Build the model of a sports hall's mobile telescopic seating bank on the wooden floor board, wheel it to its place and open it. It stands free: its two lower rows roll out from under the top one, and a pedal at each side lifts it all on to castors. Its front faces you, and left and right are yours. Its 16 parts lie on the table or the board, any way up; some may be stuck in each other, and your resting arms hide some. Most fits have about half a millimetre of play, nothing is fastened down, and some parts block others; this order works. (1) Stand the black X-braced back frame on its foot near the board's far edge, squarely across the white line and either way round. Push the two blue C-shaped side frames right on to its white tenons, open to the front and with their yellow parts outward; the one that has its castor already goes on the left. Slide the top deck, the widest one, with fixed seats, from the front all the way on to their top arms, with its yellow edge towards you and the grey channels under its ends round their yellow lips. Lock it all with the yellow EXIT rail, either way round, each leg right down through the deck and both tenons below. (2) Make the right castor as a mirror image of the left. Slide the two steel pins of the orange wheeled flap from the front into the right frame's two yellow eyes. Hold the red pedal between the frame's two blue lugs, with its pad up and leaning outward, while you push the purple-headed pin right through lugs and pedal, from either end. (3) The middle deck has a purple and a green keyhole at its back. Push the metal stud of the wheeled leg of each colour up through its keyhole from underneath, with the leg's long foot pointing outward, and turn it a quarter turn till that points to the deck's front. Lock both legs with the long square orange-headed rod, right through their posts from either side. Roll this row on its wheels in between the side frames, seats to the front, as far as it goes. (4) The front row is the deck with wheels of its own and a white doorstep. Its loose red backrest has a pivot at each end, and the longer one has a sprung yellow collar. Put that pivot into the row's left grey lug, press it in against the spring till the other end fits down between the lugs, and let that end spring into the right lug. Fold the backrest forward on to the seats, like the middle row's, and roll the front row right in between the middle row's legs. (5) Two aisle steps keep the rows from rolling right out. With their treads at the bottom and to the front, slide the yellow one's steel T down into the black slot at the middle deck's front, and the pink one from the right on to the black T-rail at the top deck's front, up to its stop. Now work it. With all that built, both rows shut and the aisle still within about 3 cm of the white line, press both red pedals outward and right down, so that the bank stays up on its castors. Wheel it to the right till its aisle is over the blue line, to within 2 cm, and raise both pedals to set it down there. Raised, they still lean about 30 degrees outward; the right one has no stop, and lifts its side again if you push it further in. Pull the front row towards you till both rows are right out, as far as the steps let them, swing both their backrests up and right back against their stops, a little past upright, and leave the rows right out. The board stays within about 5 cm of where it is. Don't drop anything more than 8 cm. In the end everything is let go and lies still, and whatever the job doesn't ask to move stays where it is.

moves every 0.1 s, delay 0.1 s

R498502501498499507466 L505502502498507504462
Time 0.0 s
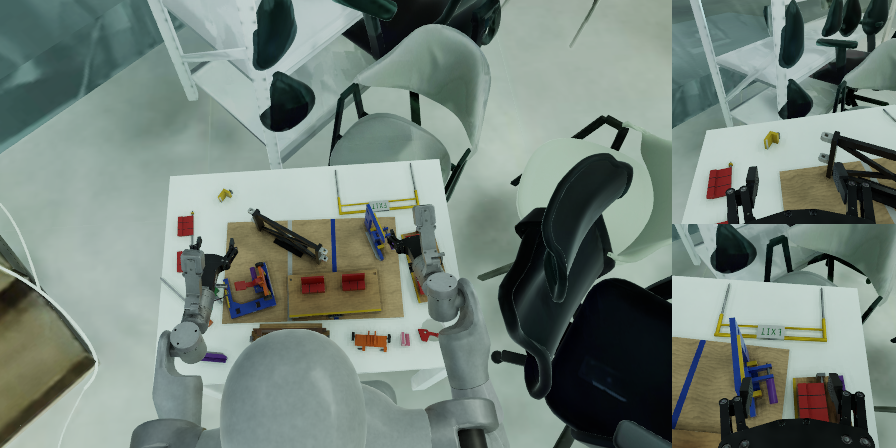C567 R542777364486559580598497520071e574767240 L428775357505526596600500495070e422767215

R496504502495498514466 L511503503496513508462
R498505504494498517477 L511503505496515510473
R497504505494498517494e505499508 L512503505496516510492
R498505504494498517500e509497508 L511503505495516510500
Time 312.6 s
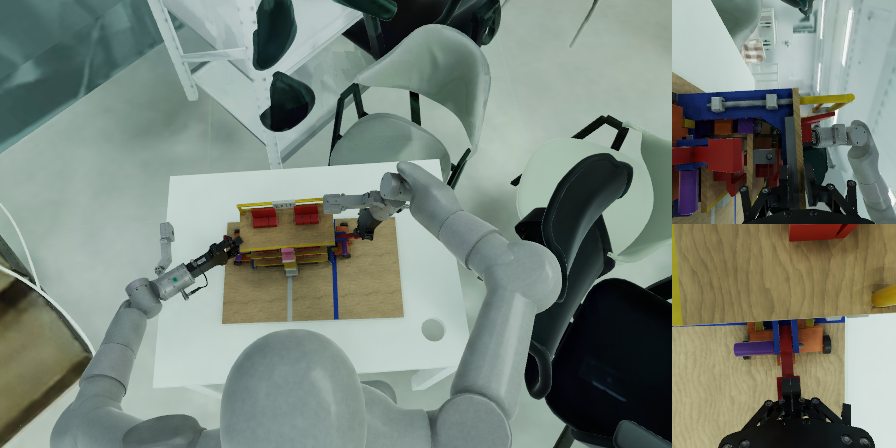C567 R512805373464593498494500600000e574708312 L441788361583500556500400501015e387748257

R504514499
R502513498
R501511498
R500509498
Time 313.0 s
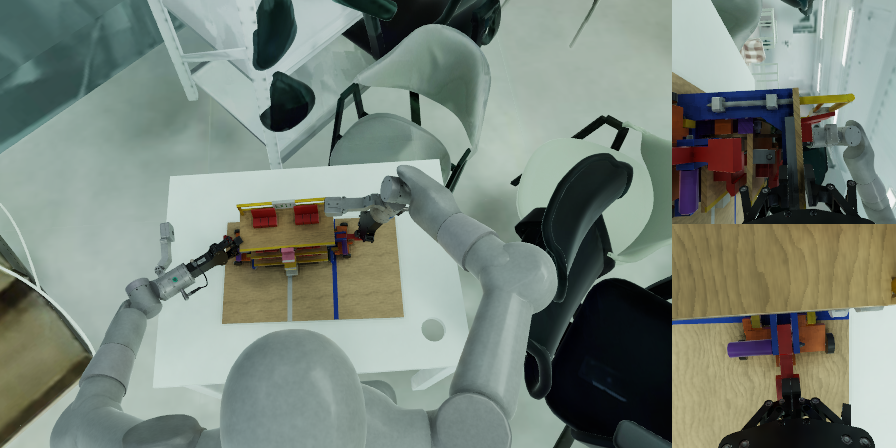C567 R513809373465594498494500600000e573710313 L441788361583500556500400501015e387748257

R499508498
R498508499
R498508498
R499506498
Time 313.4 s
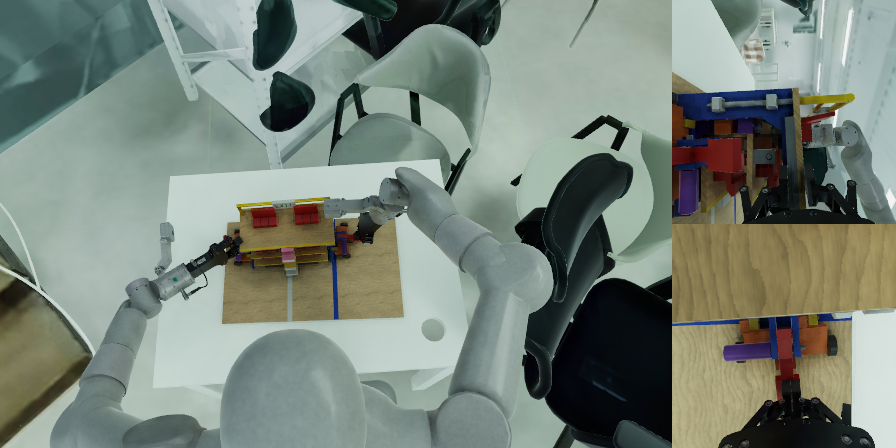C567 R512811373465594498494500600000e572711313 L441788361583500556500400501015e387748257

R500505498
R500500500
hold
hold
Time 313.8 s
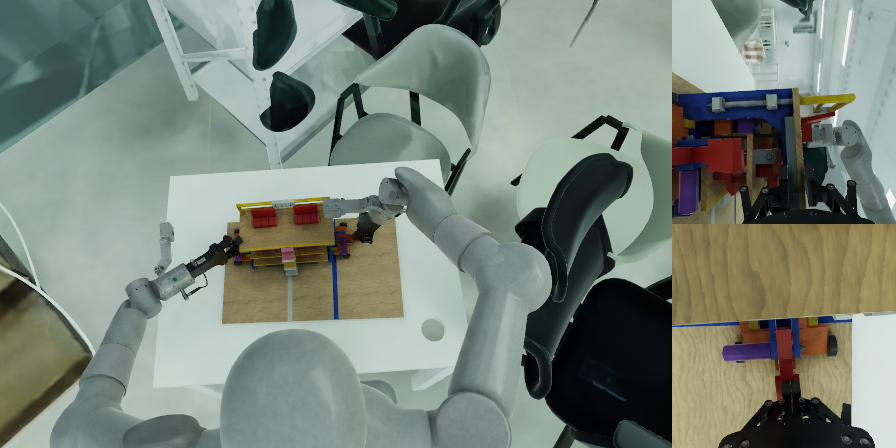C567 R512811373465594498494500600000e572711313 L441788361583500556500400501015e387748257

hold
R504490500
R508478500
R508482502
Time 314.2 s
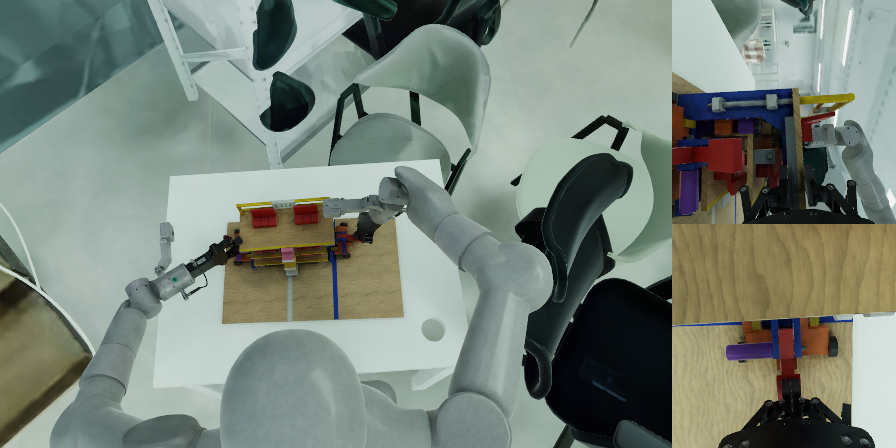C567 R513807373465594497494501600000e573710313 L441788361583500556500400501015e387748257

R505492503
hold
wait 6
R496485499502505502540 L500500500500500500518
R493471498504509504540 L500500500500500500518
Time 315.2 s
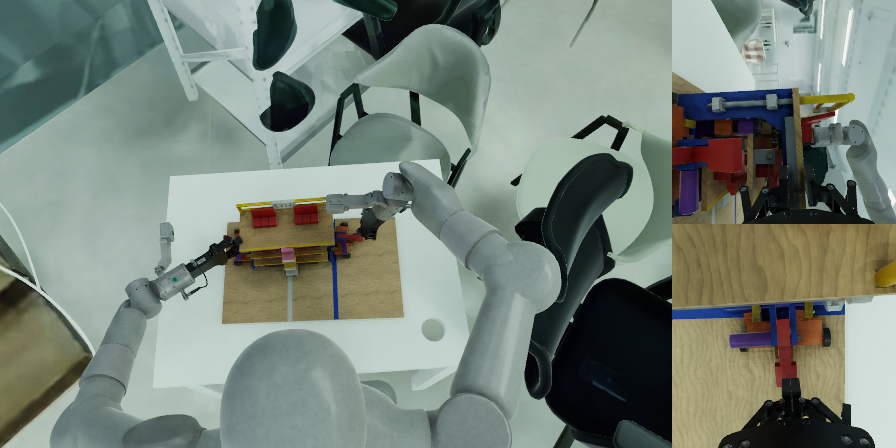C567 R514804373465594499497500600008e576707311 L441788361583500556500400501016e387748257

R491461500505510505540 L500500500500500500515
R495474500503506503540 L500500500
R493475500503507503529 L492499495
R492469500503510504516 L484499490501501501500
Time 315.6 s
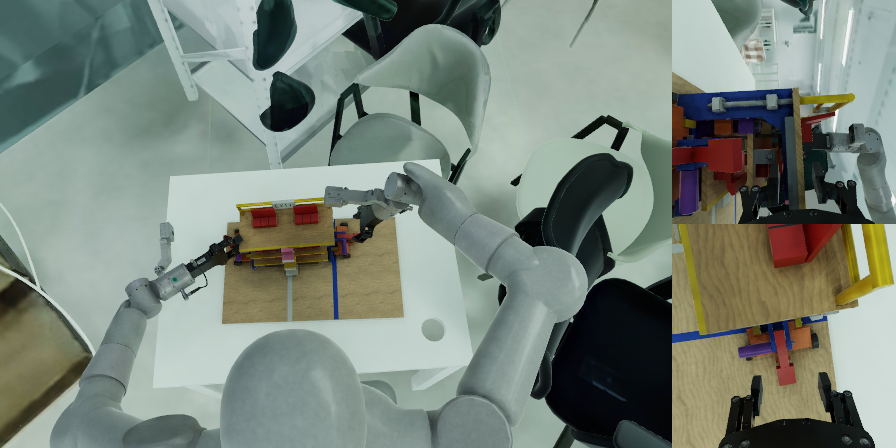C567 R511794372461592507508495600059e584703308 L440788361583500556499400501031e386747257

R490462499504510505500 L478501487
R489463499506513506500 L485500492504505506469
R486465498507516506500e520509484 L492499496508509511469
R486474497506516506500e516517486 L496493503510511512481
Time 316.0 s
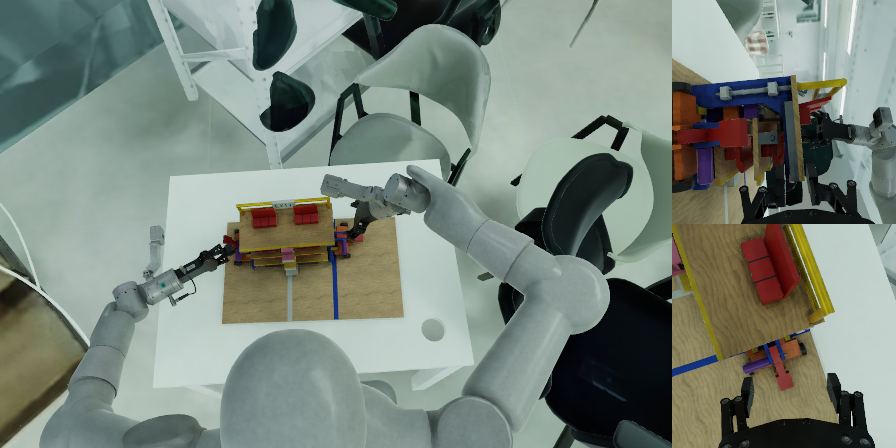C567 R507777373458587524529488595069e591703303 L435788356587504549508400494001e384744258

R485485494505516507500 L497493504510511512500
R486494493505516507500 L498493504510510512500
R485498493505516507500 L500494503510511512500
R485504492505516507500 L499494503510511512500
